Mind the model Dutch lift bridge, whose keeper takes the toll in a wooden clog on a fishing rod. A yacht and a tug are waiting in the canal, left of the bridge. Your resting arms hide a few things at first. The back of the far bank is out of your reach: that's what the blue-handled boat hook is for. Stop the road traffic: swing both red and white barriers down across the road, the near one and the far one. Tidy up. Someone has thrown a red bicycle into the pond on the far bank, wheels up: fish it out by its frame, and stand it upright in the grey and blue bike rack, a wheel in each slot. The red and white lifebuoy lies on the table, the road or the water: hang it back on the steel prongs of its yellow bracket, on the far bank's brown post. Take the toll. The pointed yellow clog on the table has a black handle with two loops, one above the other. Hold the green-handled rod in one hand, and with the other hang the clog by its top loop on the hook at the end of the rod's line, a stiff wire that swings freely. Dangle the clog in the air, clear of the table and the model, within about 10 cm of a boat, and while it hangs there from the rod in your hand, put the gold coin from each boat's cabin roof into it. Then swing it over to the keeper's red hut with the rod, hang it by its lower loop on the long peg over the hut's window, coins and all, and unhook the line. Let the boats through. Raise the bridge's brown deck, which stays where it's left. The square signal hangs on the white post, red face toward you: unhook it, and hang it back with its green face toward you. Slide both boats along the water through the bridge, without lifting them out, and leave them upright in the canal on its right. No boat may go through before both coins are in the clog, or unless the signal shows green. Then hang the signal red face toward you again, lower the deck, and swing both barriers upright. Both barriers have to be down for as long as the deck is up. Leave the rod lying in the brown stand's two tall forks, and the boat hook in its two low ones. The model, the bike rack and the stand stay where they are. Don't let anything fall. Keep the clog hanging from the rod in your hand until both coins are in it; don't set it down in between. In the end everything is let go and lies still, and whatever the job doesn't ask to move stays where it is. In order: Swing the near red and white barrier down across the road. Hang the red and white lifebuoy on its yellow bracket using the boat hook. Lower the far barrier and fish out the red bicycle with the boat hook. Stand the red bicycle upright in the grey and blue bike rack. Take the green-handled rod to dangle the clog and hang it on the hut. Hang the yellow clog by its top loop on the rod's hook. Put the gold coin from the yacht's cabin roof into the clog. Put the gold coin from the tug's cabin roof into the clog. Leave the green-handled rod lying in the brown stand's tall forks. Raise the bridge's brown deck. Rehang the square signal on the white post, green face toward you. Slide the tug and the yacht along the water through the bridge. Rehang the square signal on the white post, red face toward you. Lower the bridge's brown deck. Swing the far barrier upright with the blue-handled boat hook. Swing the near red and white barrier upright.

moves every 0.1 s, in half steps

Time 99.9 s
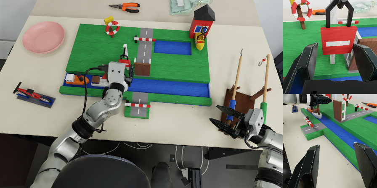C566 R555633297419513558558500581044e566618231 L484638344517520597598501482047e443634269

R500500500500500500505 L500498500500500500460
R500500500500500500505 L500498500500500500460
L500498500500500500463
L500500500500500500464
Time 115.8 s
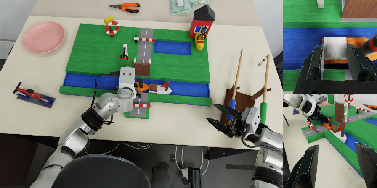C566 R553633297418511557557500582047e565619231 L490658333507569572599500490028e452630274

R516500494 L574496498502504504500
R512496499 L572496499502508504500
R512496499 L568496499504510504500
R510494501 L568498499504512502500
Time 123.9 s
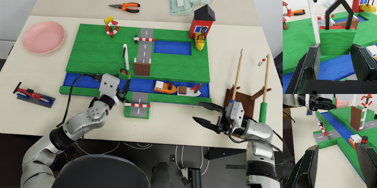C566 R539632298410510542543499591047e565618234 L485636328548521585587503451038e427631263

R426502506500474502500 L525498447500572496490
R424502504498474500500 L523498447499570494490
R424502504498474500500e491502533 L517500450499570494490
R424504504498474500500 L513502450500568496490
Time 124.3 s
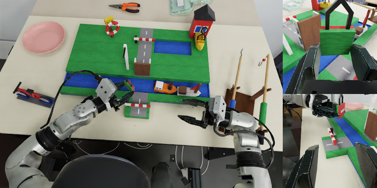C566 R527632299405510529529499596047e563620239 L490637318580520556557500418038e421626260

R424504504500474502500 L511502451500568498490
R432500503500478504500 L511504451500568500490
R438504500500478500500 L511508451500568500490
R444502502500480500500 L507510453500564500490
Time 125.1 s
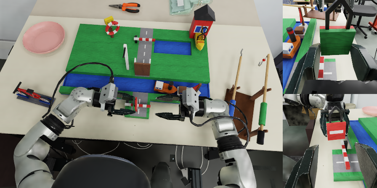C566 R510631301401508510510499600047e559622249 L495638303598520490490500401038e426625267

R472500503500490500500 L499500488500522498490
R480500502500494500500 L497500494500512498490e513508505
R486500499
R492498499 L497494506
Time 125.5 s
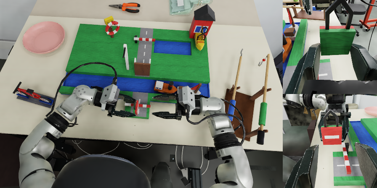C566 R507632301401508507507500600047e557623250 L495639301596520479479500402038e429626269

R492498499e503492506 L495492509
R494498497 L497494506
R494494499 L496492504
R494494501 L498494502
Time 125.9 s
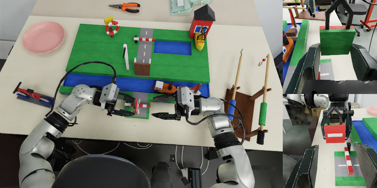C566 R506632301401508506506500600047e558622251 L495639302596519480480500402038e429626269

R496494500
R498496500
hold
hold
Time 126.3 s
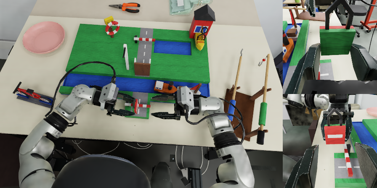C566 R506631301400508506506500600047e558622251 L495638301596519480480500402038e428626268

hold
hold
R482502502
R462504502
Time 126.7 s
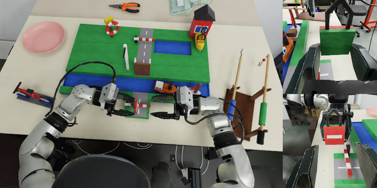C566 R505631301400507506506499600047e557622251 L495638301596519480480500402038e428626268

R448506501
R446510502
R456508501
R464508500
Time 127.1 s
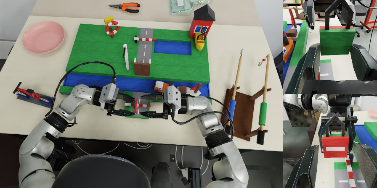C566 R497632302400507506506500600047e555623253 L495638301596519480480500402038e428626268

R470508499
R470506501
R480506500
R490504499
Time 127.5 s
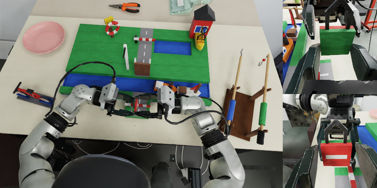C566 R493632302400507506506500600047e554624254 L495638301596519480480500402038e428626268

R496504498
R496504498
R498504498
R498504498
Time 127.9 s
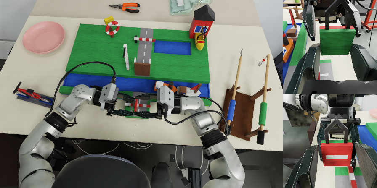C566 R492632302400507506506500600047e554624254 L495638301596519480480500402038e428626268

hold
hold
hold
hold
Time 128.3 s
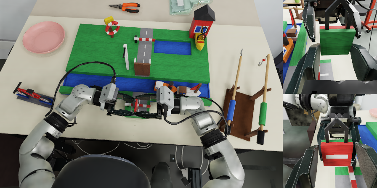C566 R492633302400508506506500600047e554624254 L495638301596519480480500402038e428626268

R500500500500500500460
R500500500500500500460
R500500500500500500463
R500500500500500500463
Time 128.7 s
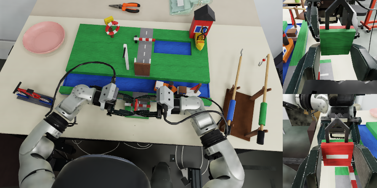C566 R492633302400508506506500600038e554624254 L495638301596519481480500402038e428626268

R500500500500500500463
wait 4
L500500500500500500514
L500500500500500500510
L500500500500500500508
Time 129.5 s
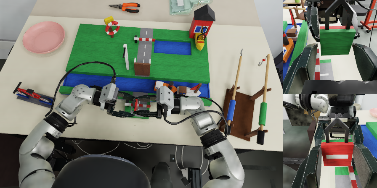C566 R492633302400508506506500600038e554624254 L495638301596519481480499402047e428625268

hold
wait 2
L469494507500498500500
L439490512500496500500
L420490520498474502500
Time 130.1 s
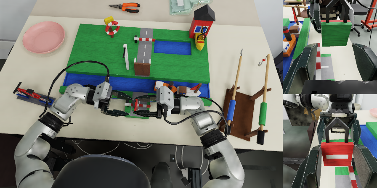C566 R492633302400508506506500600038e554624254 L488638303597520483483499401047e425624266

L420492522498454502500
R499498508500512502490 L432492519500438502500
R498498516500526502490 L446486518502434500500
R499494526500544504490 L452484519504432500500
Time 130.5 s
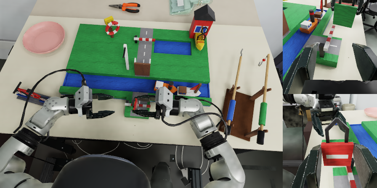C566 R492633303401508515515500599038e554625252 L475640305595524518520496402047e414620254

R501490534500556504490 L450484521504432502500
R498486540501562506490 L448484521504432502500
R496484543501562506490 L446484524506432503500
R493486549501564506490 L452484521506438501500e486476457
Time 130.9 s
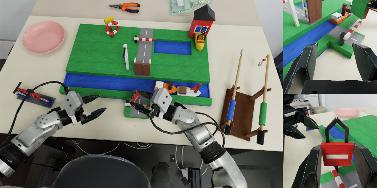C566 R492632311413506550550501587038e555628247 L465640307579528555558497418047e409613244

R491488551500564504490 L456484519506446501500e492486465
R490492555500566502490 L465486516504458502500
R490496555500564498490 L473492513504470504500
R484498558500564496490 L485496508502484504500
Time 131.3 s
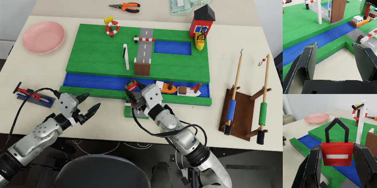C566 R489630320439504579579503561038e547633249 L460638309564527572575499434047e408611239

R484496562500564496490 L492500503500492502500
R486500560500562496490 L496502500
R490506559499560494490 L496504500
R495508547499548492490 L496506500
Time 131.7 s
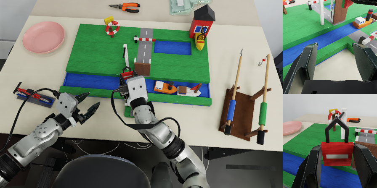C566 R486628331471504595596504529038e533636256 L460638309562527573576499435047e408611239

R494506535499536492490 L496506498
R500504518501520494490 L496504500
R497502506502508496490 L496502500
R496498498
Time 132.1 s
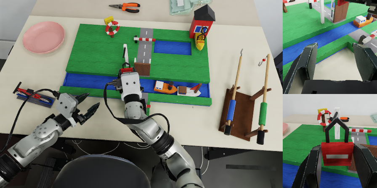C566 R487629334483506598599502517038e527636258 L459638309562528574577499436047e408611239

R494498499
R494496497
R494496497
R494496497
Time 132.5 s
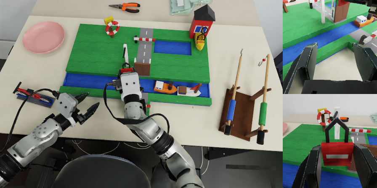C566 R487629334483506598599501517038e527636258 L459638309562528574577499436047e408611239

R494496499
R496496498
hold
hold
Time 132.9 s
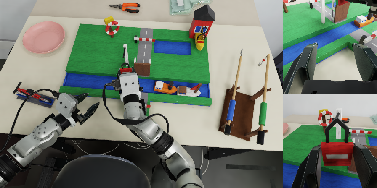C566 R486629334483505598598500517038e527636259 L459638310562528574577499436047e408611239

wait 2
R498500516
R495500531
R497502545
R499506548
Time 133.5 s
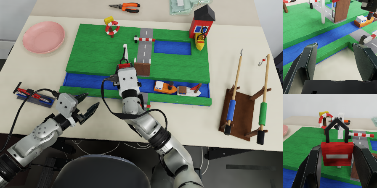C566 R485628339482504598598500518038e525634261 L459638310562528574577499436047e408611239

R499510546
R500512542
R503520528
R506528516
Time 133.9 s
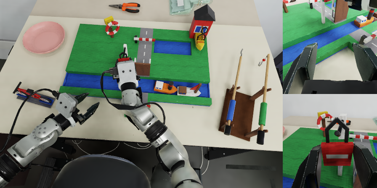C566 R484630345483505598599500517037e522631264 L459638310562528574577499436047e408611239

R505520506
R504512502
R502508500
R500506500
R502506500
R502506500
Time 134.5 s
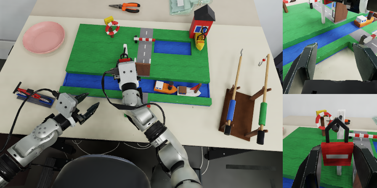C566 R485631345483504599599501517037e522631264 L459638310562528574577499436047e408611239

R500506500
hold
hold
hold
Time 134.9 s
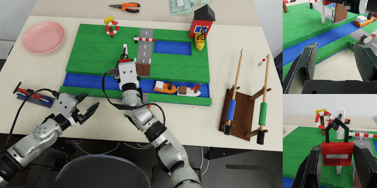C566 R485632345483505599599500517037e522631264 L459638310562528574577499436047e408611239

hold
R500500500500500502514 L500500500500500500460
R500500500500500502511 L500500500500500500460
R500500500500500500509 L502500500500500500467
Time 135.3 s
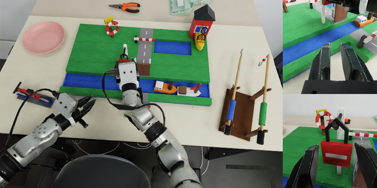C566 R485632345483504599599501517046e522631264 L459638310562528574577499436007e408611239

L500500500500500500487
hold
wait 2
R507498471
R512496440
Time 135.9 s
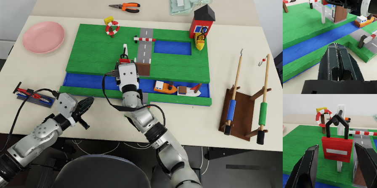C566 R485633343483506598599501517047e523633262 L459638310562528574577499436000e408611239

R536494416496498500500
R559492409490498499500
R586494413482496498500
R602496419476496496500
